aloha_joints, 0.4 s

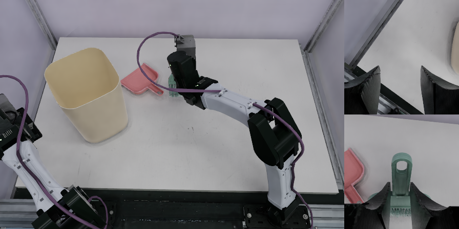R joints 42 116 87 3 37 13, 479 -7 180, 94 3 -34, 5 -100 5, 24. L joints 46 55 48 -40 6 5, 191 482 177, 55 42 -72, 61 -79 1, 55. Camera -173 12 956, 50 2 -87, 2 -100 -1
[0.801, 0.966, 0.845, -0.698, 0.107, 0.092, 0.57, 0.729, 2.019, 1.525, 0.045, 0.644, 0.234, 0.25]

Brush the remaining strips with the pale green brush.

[0.801, 0.966, 0.845, -0.698, 0.107, 0.092, 0.57, 0.703, 2.011, 1.574, 0.104, 0.669, 0.202, 0.00]
